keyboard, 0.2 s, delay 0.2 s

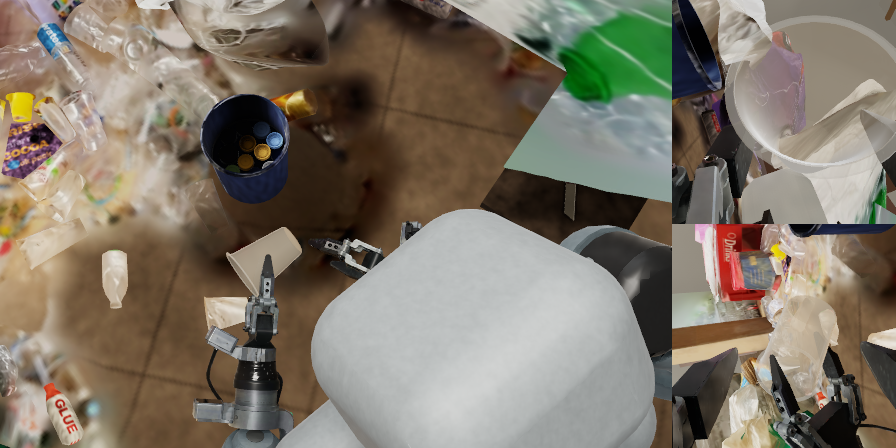R -18 1172 344, -82 41 39, 39 91 -14, 80. L -108 1214 343, 6 -23 97, 23 -95 -23, 66. Camera 1484, 0 95 31, 100 0 0

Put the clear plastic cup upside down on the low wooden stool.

R> a22 f11 w12 k2 e2 j1 x5 L> x3
